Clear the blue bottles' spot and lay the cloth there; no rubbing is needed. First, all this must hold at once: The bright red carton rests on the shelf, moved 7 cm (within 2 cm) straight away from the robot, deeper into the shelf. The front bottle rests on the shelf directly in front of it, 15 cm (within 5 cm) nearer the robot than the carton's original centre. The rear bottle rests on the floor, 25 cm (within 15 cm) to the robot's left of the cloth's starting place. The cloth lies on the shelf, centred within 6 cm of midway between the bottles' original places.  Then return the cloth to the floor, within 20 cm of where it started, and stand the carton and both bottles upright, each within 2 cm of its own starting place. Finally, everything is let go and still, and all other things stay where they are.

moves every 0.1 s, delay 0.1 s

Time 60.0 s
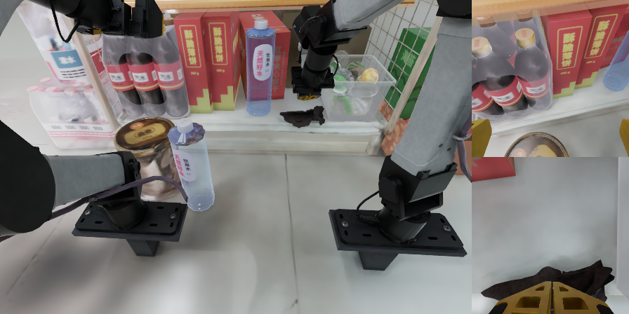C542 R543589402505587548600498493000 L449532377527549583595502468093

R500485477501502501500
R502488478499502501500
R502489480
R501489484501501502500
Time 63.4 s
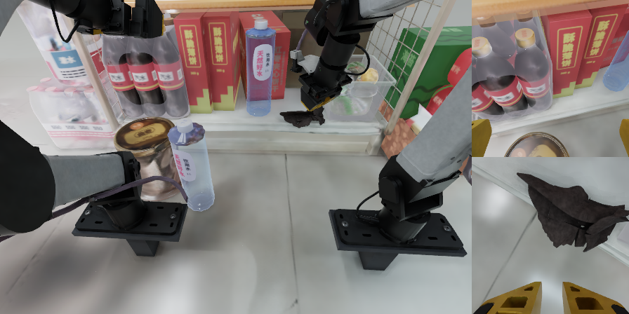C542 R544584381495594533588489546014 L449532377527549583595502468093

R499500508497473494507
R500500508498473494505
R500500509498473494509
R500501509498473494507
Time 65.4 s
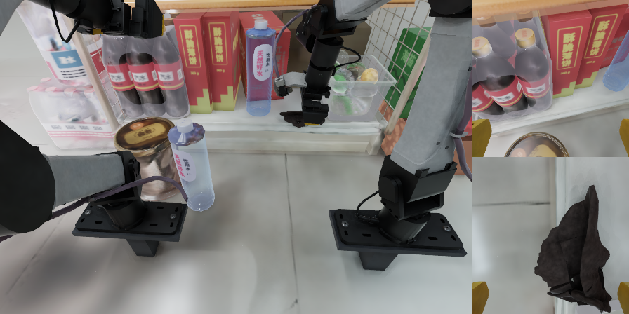C542 R544592389492598518511482598093 L449532377527549583595502468093

R506501510
R506501509
R506501509
R505501507
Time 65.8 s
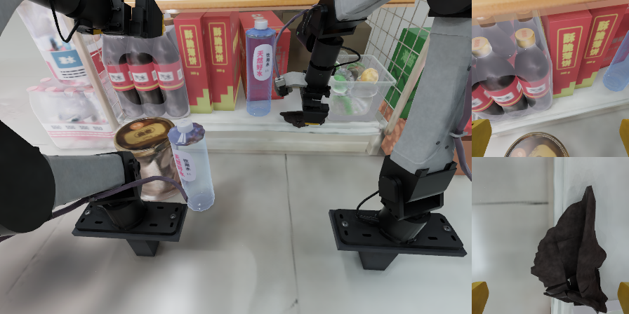C542 R545592390492598519509482598093 L449532377527549583595502468093

R503500504
R502500502
hold
hold
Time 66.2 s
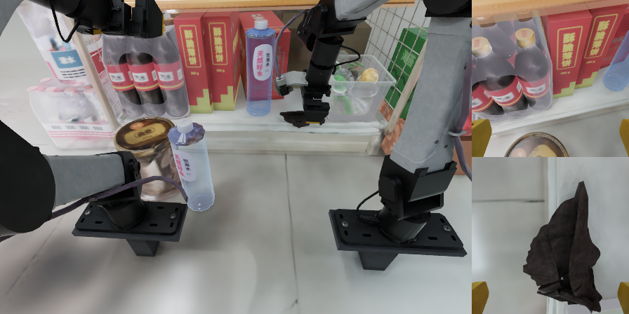C542 R545592392493598519509481598093 L449532377527549583595502468093

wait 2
R500508507
R501514512
R501514511
R501514506
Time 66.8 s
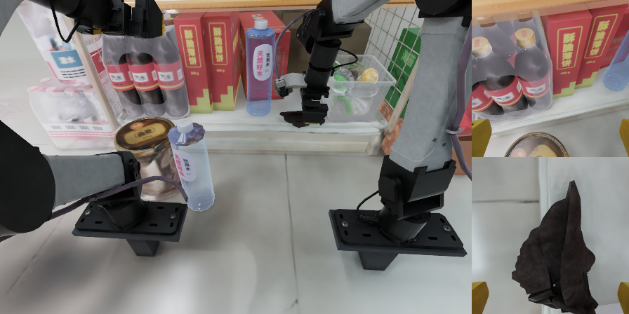C542 R546595394493598519509482598093 L449532377527549583595502468093

R500512505
R500513503
R500511499
R501512496
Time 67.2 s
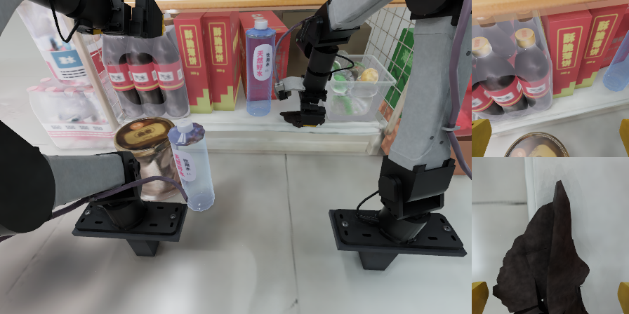C542 R546598397493598521509480598093 L449532377527549583595502468093

R501513495
R501515493
R501516492497500499500
R502518490496500499500
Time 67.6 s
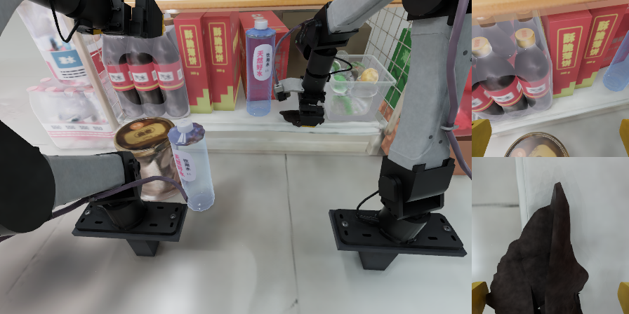C542 R545600399493597522509479597093 L449532377527549583595502468093

R502516489496500499500
R502513489496500499500
R502510489497500499500
R502509490497500500460
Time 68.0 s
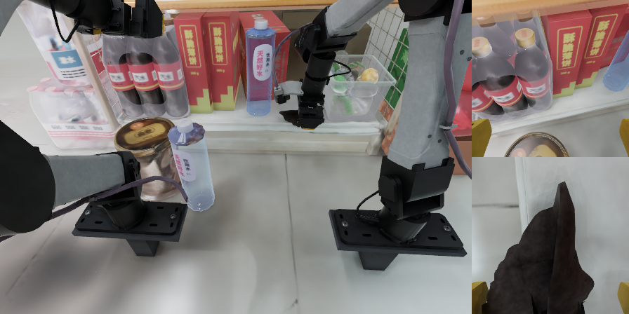C542 R546602399493597521509479597093 L449532377527549583595502468093

R502509489497500500460
R501508491497500500460
R502509489496500499460
R502509489496500499460
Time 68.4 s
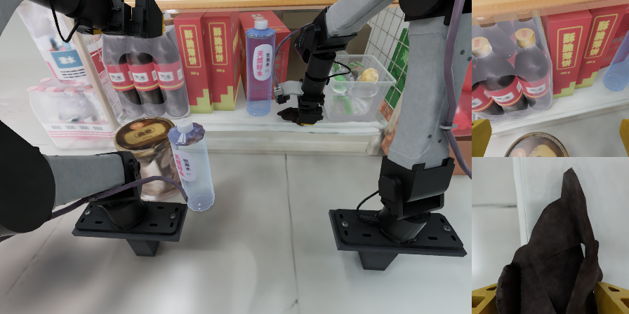C542 R546602399493597522509479597059 L449532377527549583595502468093

R502509489496500499460
R502508490497500499460
R501507492497500499490
R501507492497500499490
